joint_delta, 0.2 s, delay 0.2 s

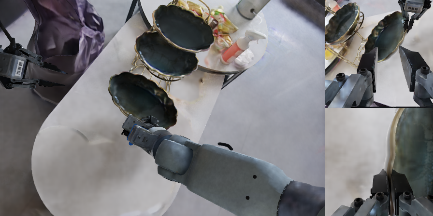R joints -95 -77 52 127 99 -11 12, 467 -71 86, 54 22 -81, 84 -17 51, 4. L joints -83 -4 105 -111 -59 0 55, 429 154 285, 30 -86 -42, -89 -9 -45, 25. Camera 145 65 842, 45 -25 -86, 17 -92 35

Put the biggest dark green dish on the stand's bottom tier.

R477508518491475476523496 L500500500500500500500501
